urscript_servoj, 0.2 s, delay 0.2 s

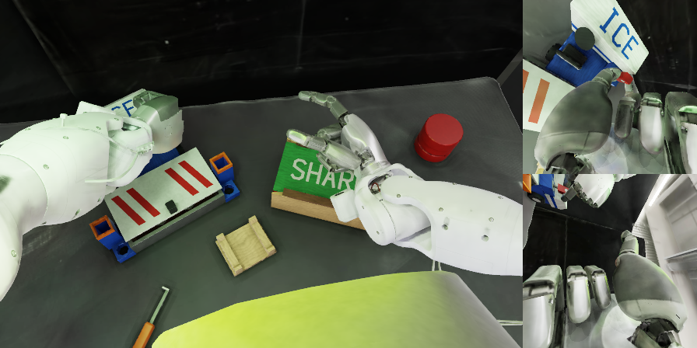R joints 63 -46 -4 91 -10 -34 27, 535 -76 200, 40 91 6, -86 35 38, 95, tips -62 -41 198, -63 -157 198, -25 -78 96, -5 -80 91, 14 -87 81. L joints 112 -15 -72 70 -128 -20 -13, 634 178 119, 72 31 -62, 39 -92 0, 19, tips -44 80 194, -44 109 194, -26 76 99, -5 79 94, 13 84 83. Camera 167 43 784, 44 -7 -90, -16 -99 0
servoj([1.1076, -0.8106, -0.0669, 1.5841, -0.1736, -0.5890, 0.4772]) # right
rq_move(0) # right
set_thumb([-0.062, -0.041, 0.198]) # right
set_index([-0.063, -0.157, 0.198]) # right
set_middle([-0.025, -0.078, 0.096]) # right
set_ring([-0.005, -0.080, 0.091]) # right
set_little([0.014, -0.087, 0.081]) # right
servoj([1.9530, -0.2534, -1.2557, 1.2141, -2.2373, -0.3443, -0.2286]) # left
rq_move(203) # left
set_thumb([-0.044, 0.080, 0.194]) # left
set_index([-0.044, 0.109, 0.194]) # left
set_middle([-0.026, 0.076, 0.099]) # left
set_ring([-0.005, 0.079, 0.094]) # left
set_little([0.013, 0.084, 0.083]) # left

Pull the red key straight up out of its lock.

servoj([2.0731, -0.2959, -1.2822, 1.2732, -2.1828, -0.4189, -0.1928]) # left
rq_move(255) # left
